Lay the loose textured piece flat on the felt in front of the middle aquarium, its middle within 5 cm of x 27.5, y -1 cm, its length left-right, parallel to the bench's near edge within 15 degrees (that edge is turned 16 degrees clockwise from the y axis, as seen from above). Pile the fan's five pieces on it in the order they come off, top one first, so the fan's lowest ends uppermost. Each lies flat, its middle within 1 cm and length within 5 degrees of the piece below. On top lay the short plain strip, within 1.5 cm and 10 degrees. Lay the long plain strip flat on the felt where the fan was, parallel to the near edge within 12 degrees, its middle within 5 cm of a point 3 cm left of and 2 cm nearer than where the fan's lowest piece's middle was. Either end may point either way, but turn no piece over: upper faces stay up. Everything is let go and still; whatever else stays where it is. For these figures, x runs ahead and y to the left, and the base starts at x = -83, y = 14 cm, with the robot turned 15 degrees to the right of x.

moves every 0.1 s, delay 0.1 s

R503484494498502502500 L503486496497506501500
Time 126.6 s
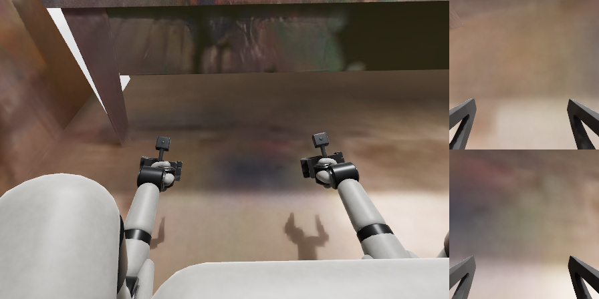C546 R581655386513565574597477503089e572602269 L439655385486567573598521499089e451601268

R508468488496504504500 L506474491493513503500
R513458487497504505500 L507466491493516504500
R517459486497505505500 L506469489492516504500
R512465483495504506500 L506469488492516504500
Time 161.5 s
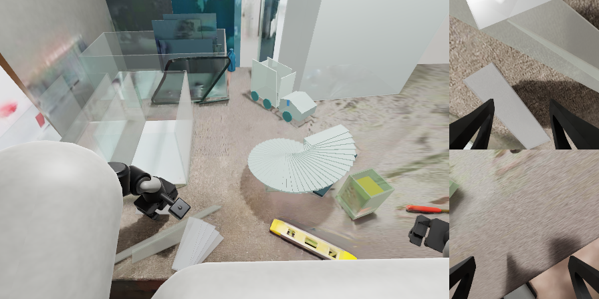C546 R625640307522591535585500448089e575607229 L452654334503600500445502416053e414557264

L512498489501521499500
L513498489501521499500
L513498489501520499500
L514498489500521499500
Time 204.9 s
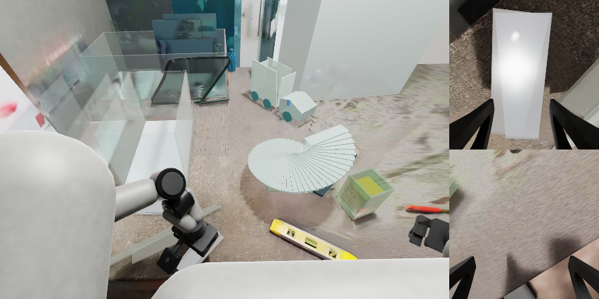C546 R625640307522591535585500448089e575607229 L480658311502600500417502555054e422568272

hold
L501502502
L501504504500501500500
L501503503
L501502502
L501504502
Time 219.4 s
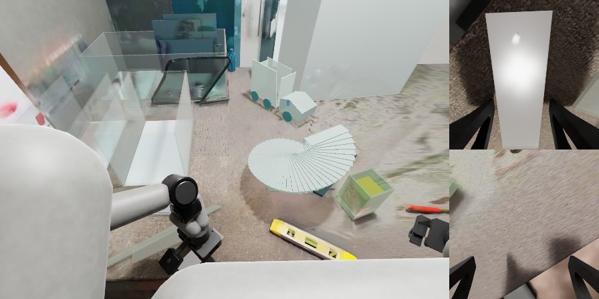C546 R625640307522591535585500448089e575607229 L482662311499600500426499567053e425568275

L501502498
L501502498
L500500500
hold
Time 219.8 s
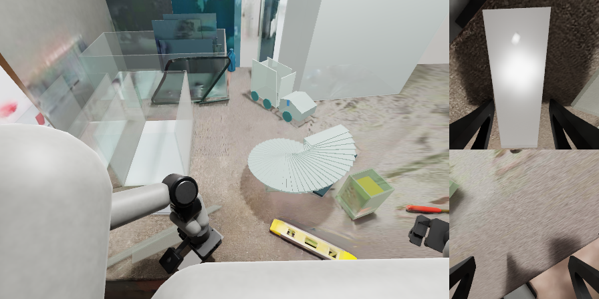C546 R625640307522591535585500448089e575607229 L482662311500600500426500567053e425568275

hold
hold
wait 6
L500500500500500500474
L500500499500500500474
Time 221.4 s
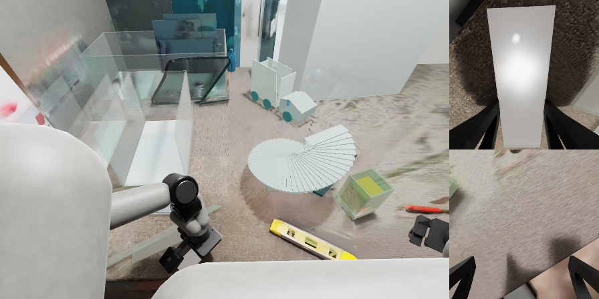C546 R625640307522591535585500448089e575607229 L482662311500600500426500567042e426568275

L500489500
L499485501
L496482504501496501490
L492483506501492501490
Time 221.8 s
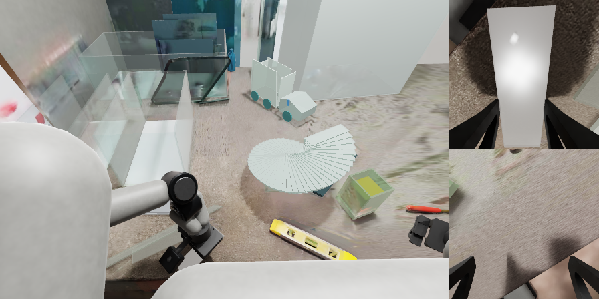C546 R625640307522591535585500448089e575607229 L483659310501600499425501566042e425566275

L488486511501486501490
L486487514501482501490
L484492514501480501490
L483496513501480501490
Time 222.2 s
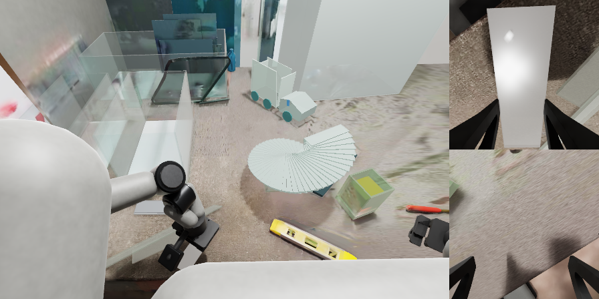C546 R625640307522591535585500448089e575607229 L480654312501600499413502549042e422562274

L482498513501480501490
L483498512501480501490
L483499512500480501490
L483499510500480501490
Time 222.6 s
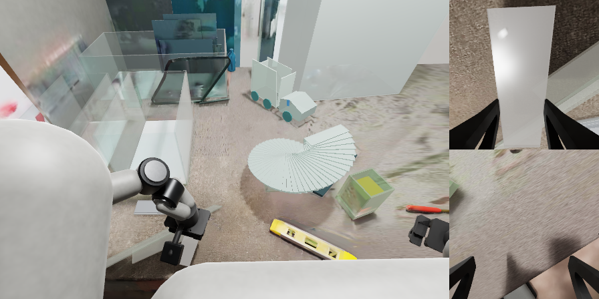C546 R625640307522591535585500448089e575607229 L475653317501600500403501523042e419558272

L484499510500479501490
L484499510500480501490
L484500510500480501490
L484500510500480501490
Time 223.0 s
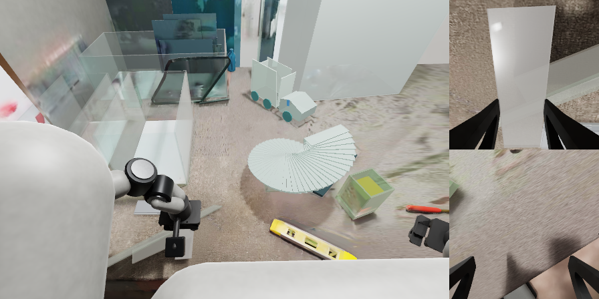C546 R625640307522591535585500448089e575607229 L469653322501600501400501490042e417556270

L484500509499480501490
L484499510499480501490
L484499510500480501490
L484499509500480501490
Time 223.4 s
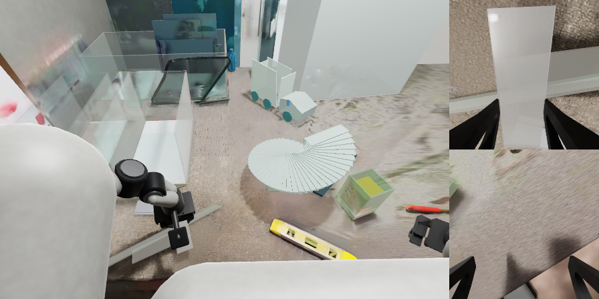C546 R625640307522591535585500448089e575607229 L465653326501600501406501466042e416555268

L484499508500480501490
L485499509500480500490
L486499510500480500490
L486499510499480500490
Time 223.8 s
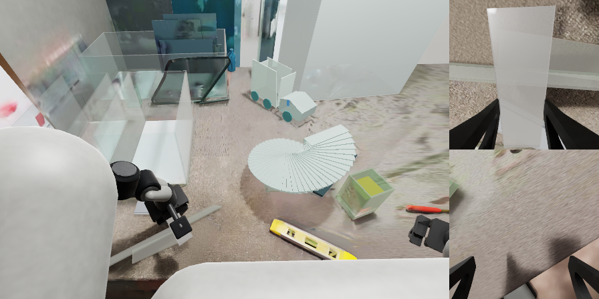C546 R625640307522591535585500448089e575607229 L459653330501600501420502440042e415554267

L485499509499480501490
L484499509500480501490
L486499509500480500490
L487498509500480500490
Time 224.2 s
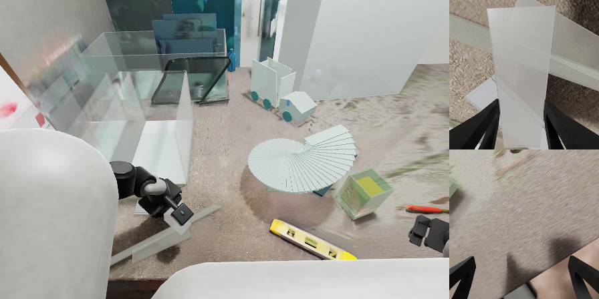C546 R625640307522591535585500448089e575607229 L454653334501600501441501420042e415554266

L486498510499480500490
L486499509499481500490
L487500510500480500490
L491500509500480500490
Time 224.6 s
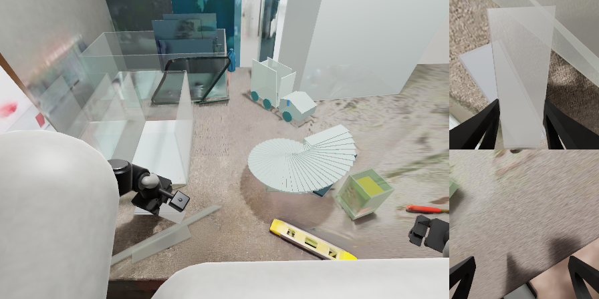C546 R625640307522591535585500448089e575607229 L447653337500600501466501406042e415555266

L492501510500482499490
L492501509500484499490
L494501507500488500490
L497503505500492499490
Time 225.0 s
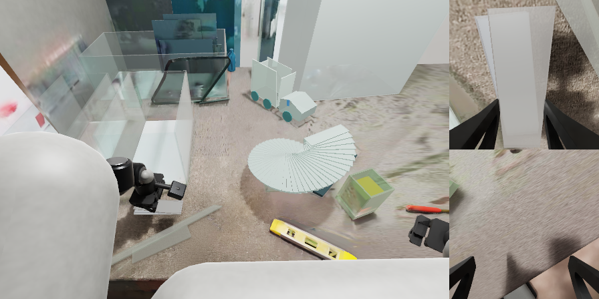C546 R625640307522591535585500448089e575607229 L443654340499600501490501400042e416557267

L498504505500493499490
L497504504500493500490
L500504503500496499490
L502504502
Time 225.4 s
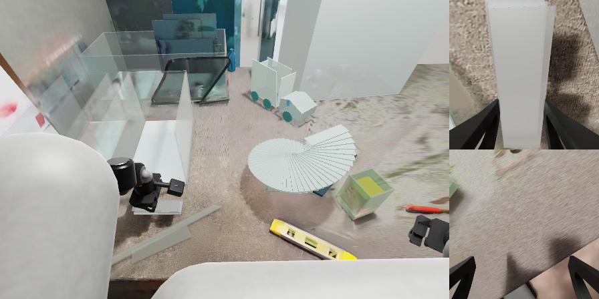C546 R625640307522591535585500448089e575607229 L441656341499600500500500400042e416559268

L501503502
L502501502
L502499503
L501499503
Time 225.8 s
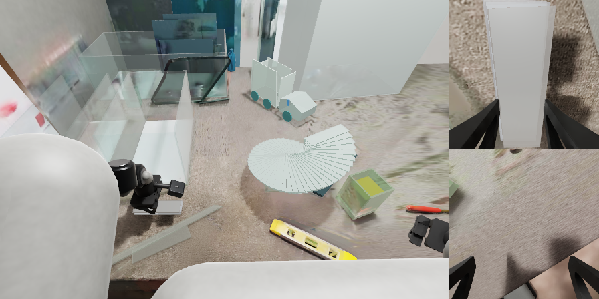C546 R625640307522591535585500448089e575607229 L441657341500600500501500400042e417561268

L501499503
L501498503
L501499502
hold
hold
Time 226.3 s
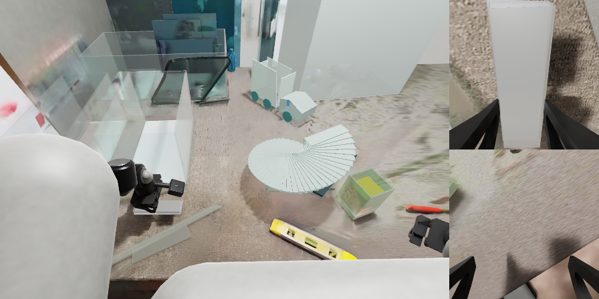C546 R625640307522591535585500448089e575607229 L442657342500600500501500400042e417561268

hold
L500499500500500500514
L500499500500500500513
L500499500500500500511
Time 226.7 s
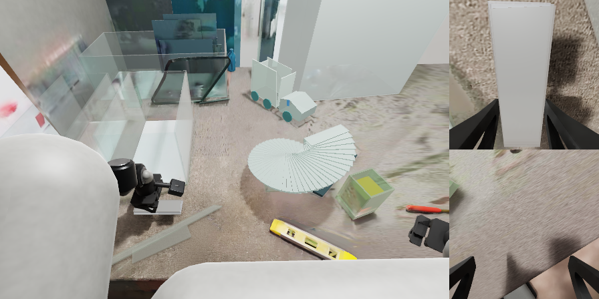C546 R625640307522591535585500448089e575607229 L442657342500600500501500400052e417561268

hold
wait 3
L500496500
L500493500
L502491495499496500485
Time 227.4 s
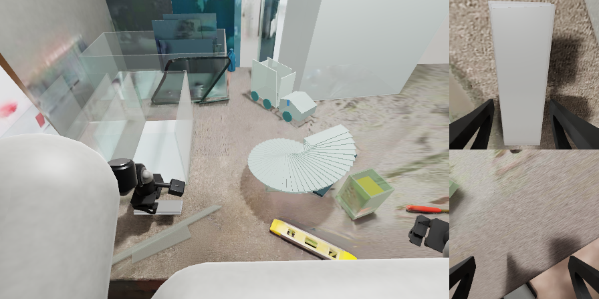C546 R625640307522591535585500448089e575607229 L442657342500600500501500400054e417561268

L505490490499492500484
L509491483497487500491
L512495475496484499500
L514499472496483499500
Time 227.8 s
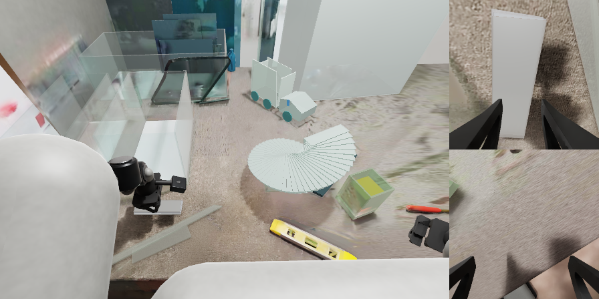C546 R625640307522591535585500448089e575607229 L445653338501600499515499401037e416559267

L513502472495483499500
L509503480496490499500
L508503485497492500500
L508502485498490500500
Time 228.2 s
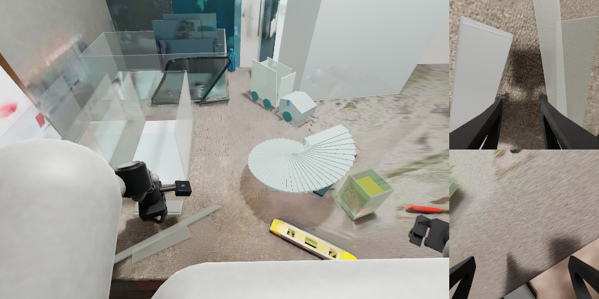C546 R625640307522591535585500448089e575607229 L449653330503600495534494406037e416561265

L511503484497491499500
L510502488498494499500
L506502492499495499500
L506503494499495499500
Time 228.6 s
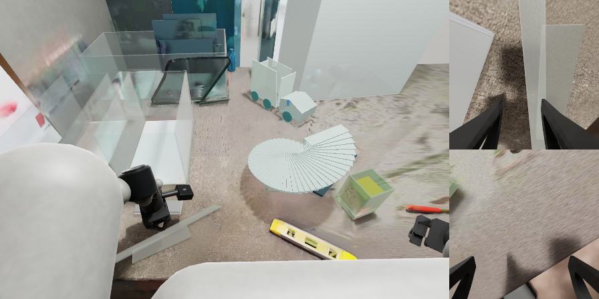C546 R625640307522591535585500448089e575607229 L451654325504600492544491411037e416563264

L505505493498495499500
L507504493499496499500
L504502495499497500500
L504503497
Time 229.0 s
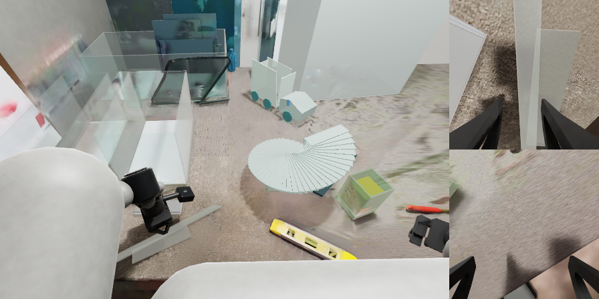C546 R625640307522591535585500448089e575607229 L453656323505600492550490414037e417565264

L503505498
L502504498
L499503497
hold
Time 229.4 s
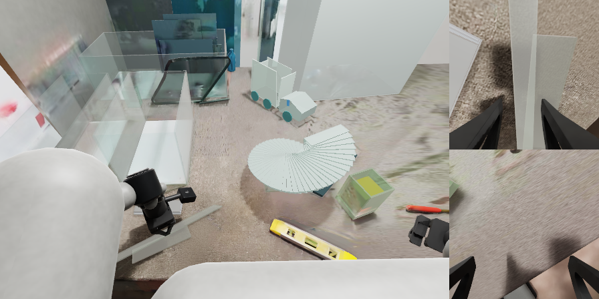C546 R625640307522591535585500448089e575607229 L454657323505599491550490414037e417567264

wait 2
L501503498500499500500
L500505498
L501506497500498500500
L500505499
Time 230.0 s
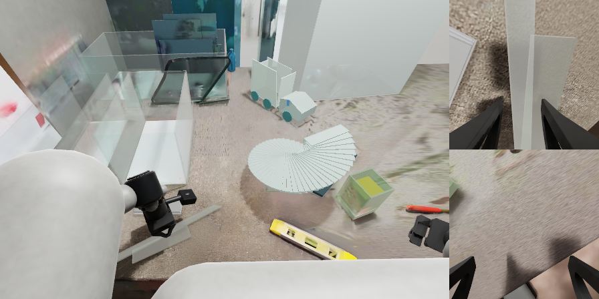C546 R625640307522591535585500448089e575607229 L454659322505599491551490415037e418568263

L500505500
L500506500
L500504500
L501502500
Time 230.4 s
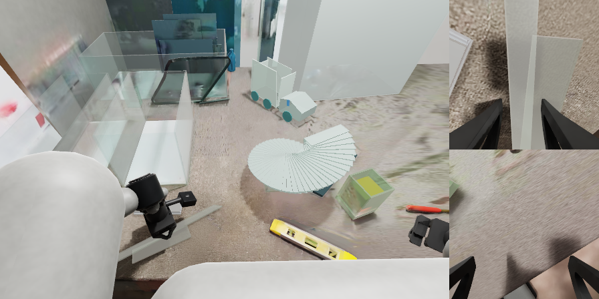C546 R625640307522591535585500448089e575607229 L454661321505599491552490415037e418569263

L500501501
L500501501
L500501501
L500502501
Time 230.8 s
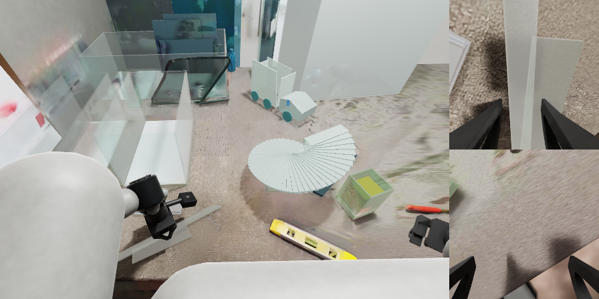C546 R625640307522591535585500448089e575607229 L454661321505599491552490415038e418570263

L500500500
hold
hold
hold
hold
L500499500
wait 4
L500500500500500500470
L500500500500500500470
L499499499500500500482
L499499499500500500487
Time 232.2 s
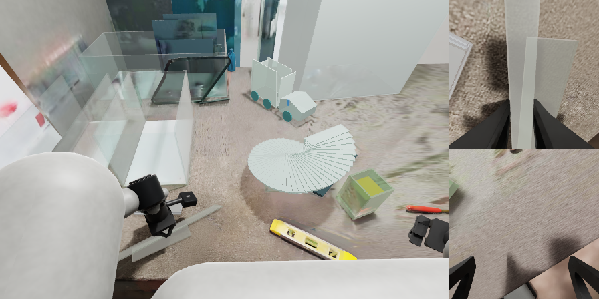C546 R625640307522591535585500448089e575607229 L455661322506599492552490415021e418570263

L500499500500500500487
L499500500500500500487
L499497499
L500493500
L498489499
L500484501
L503484495500503501490
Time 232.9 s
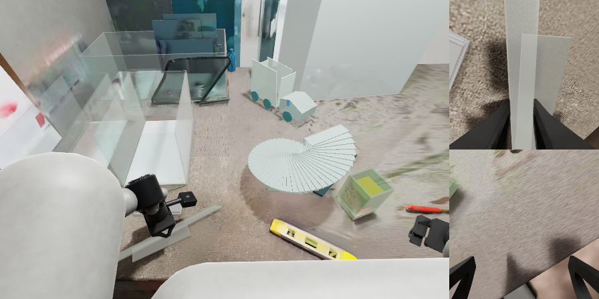C546 R625640307522591535585500448089e575607229 L455659321506599491551490415022e418568262

L507485491502507501490
L515489480502512501490
L517493473503516502490
L512495481502511501490
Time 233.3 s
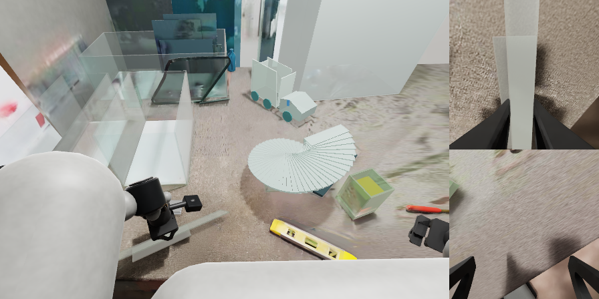C546 R625640307522591535585500448089e575607229 L459655315504600493541492409022e416565261

L511495485503511501490
L513495483505514502490e498484502
L515497481501511500490e499486504
L511498488502509500490
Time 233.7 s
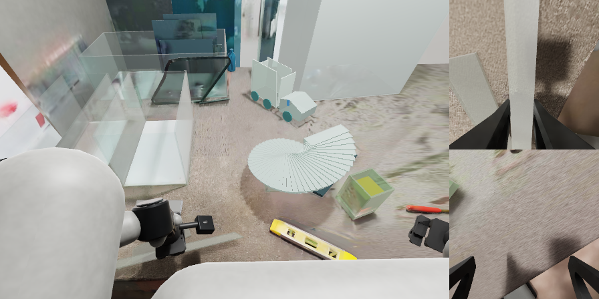C546 R625640307522591535585500448089e575607229 L466656305502600495524494403022e415561260

L508498495505510501490
L513502482502511500490
L509501487501507500490
L506501497502505500490e503495507
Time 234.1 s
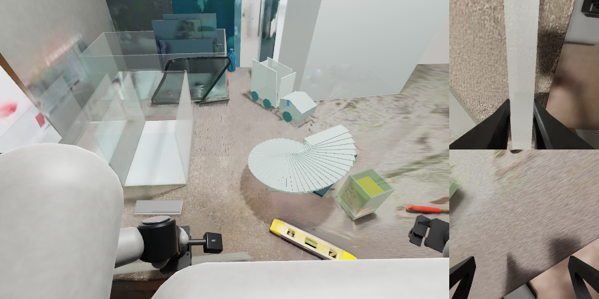C546 R625640307522591535585500448089e575607229 L470657299500600497511497401022e415560260

L506503500502504500490e504496508
L505505498501504500490
L504503499501503500490
L504503498501503501490
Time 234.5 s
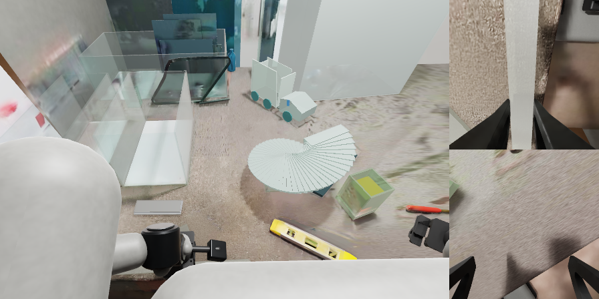C546 R625640307522591535585500448089e575607229 L472659297501600499506499400022e416560261

L503503499
L502503500
L499503502
L498503502e501497505
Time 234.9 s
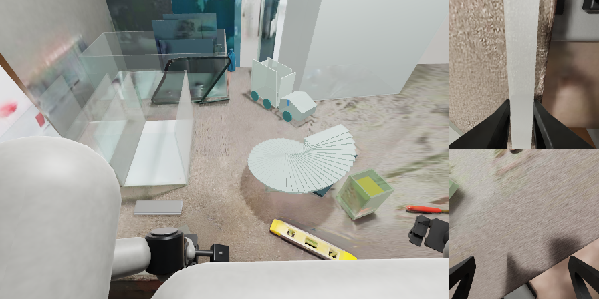C546 R625640307522591535585500448089e575607229 L474660297500600500503500400022e417561262

L499502501e502496505
hold
L500499503
hold
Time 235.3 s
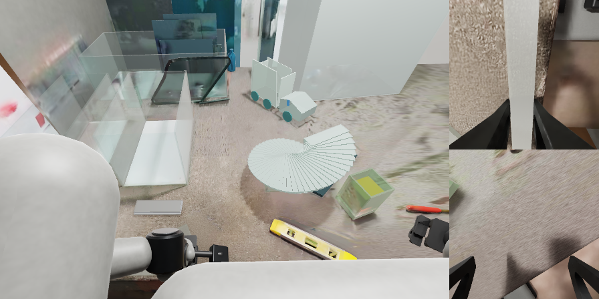C546 R625640307522591535585500448089e575607229 L473662297500600500504500400022e417561263

hold
hold
hold
L500499499500501500514
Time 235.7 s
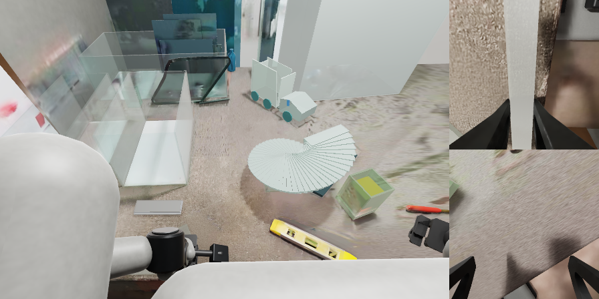C546 R625640307522591535585500448089e575607229 L473661297500600500504500400022e417561263

L500499499500501500513
L500499500500500500510
hold
hold
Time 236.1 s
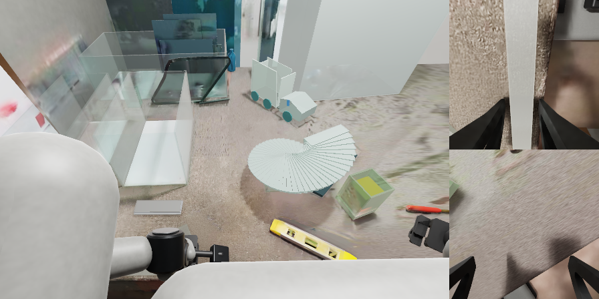C546 R625640307522591535585500448089e575607229 L473661297500600500503500400033e417560263

hold
L500496500
L500493500
L493486508501496500522
L485481513500492500522
L475485521500487501512
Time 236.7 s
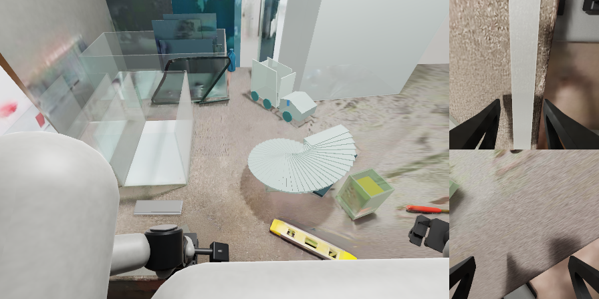C546 R625640307522591535585500448089e575607229 L473658298501600500506500400047e417559263

L471491524501485501500
L477495518500488501500e497490501
L480500512498489500500e499492503
L480502516500489500500
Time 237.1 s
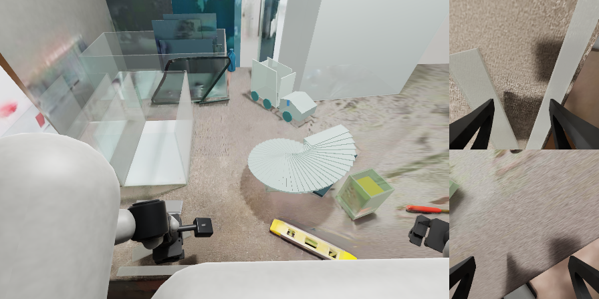C546 R625640307522591535585500448089e575607229 L463654306500600500524500403053e414555262

L481500521502490500500
L486502511500492500500
L491503502499495500500
L493504503499496500500
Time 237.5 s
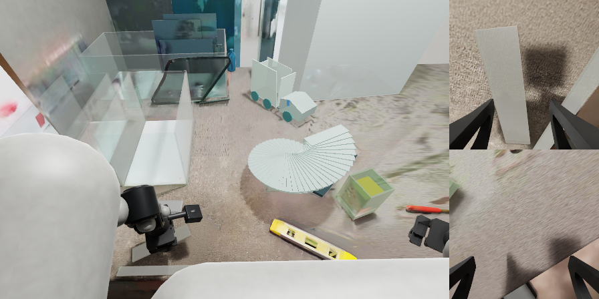C546 R625640307522591535585500448089e575607229 L457654313501600501536501407053e414554263

L492504504499496501500
L492505505500496501500
L497504504500496499500
L496504503499496499500
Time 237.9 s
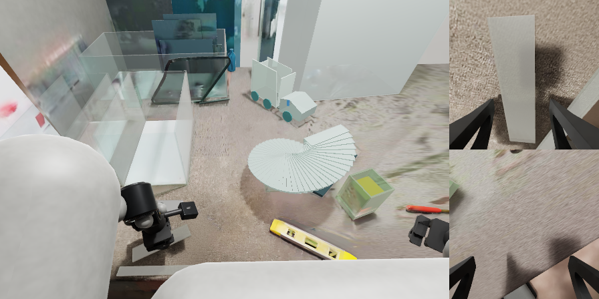C546 R625640307522591535585500448089e575607229 L454656315500600501541501409053e414555263

L496503503
L499505501
L501506500
L501504499
